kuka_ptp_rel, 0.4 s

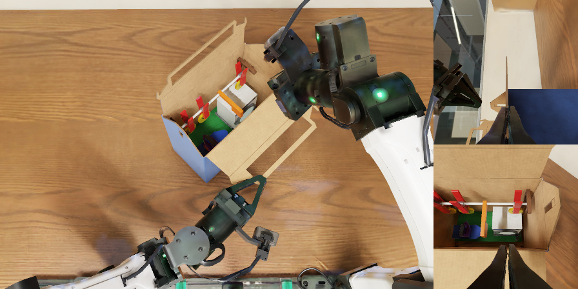R joints 20 90 95 -56 -17 -20, 372 -70 289, 46 47 -75, 70 -71 -1, 3. L joints -66 67 17 51 -19 90, 205 -44 218, 71 -71 0, 0 0 -100, 3. Camera 53 36 883, 32 0 -95, 0 -100 0

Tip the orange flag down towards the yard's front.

R: PTP_REL {A1 -1.14, A2 -4.08, A3 -4.97, A4 2.68, A5 -1.39, A6 -0.45}
R: GRIP(0.0)
L: PTP_REL {A1 0.03, A2 -0.48, A3 0.19, A4 -0.84, A5 0.07, A6 0.33}
L: GRIP(15.6)
